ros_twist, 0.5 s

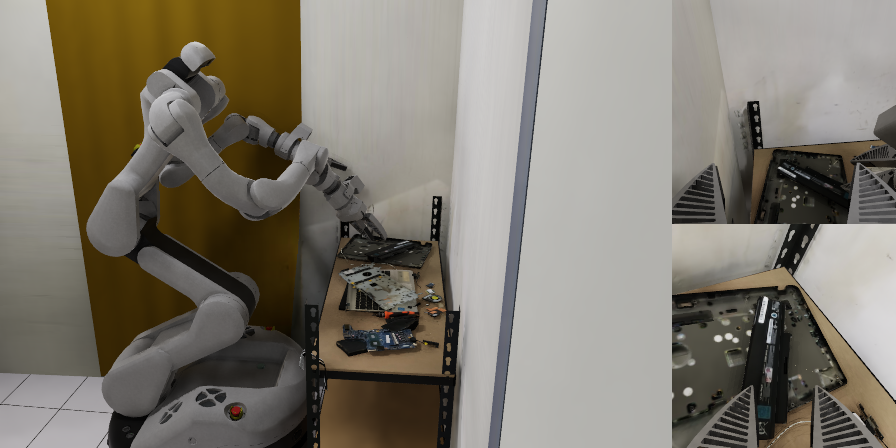R 528 182 95, 58 30 -76, 74 -57 34, 50. L 391 335 262, 91 -9 -41, -10 -99 -1, 118. Camera 603 -1764 845, -10 93 -34, 99 11 0

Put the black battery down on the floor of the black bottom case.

finished: true
